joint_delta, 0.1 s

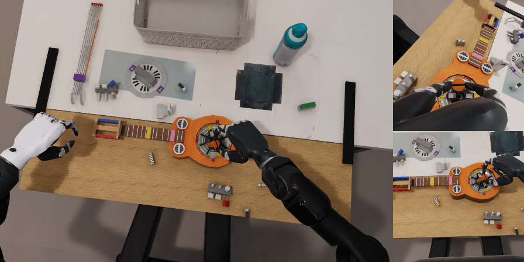R joints -56 -48 58 -6 8 19 11, 456 -65 134, -16 68 -72, 88 43 20, 18, tips -16 96 167, -15 140 177, -33 104 137, -39 104 115, -53 104 115. L joints -21 52 4 -19 17 7 -47, 410 296 175, -3 -64 -77, 91 -34 25, 18, tips 42 111 146, 41 158 145, 50 116 106, 63 116 91, 86 113 82. Camera 297 -33 1038, 20 3 -98, 14 -99 0

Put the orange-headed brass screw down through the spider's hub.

R455504527516475499535482t500500500i500500500 L520519511491527485513505t500500500i500499500l500500500
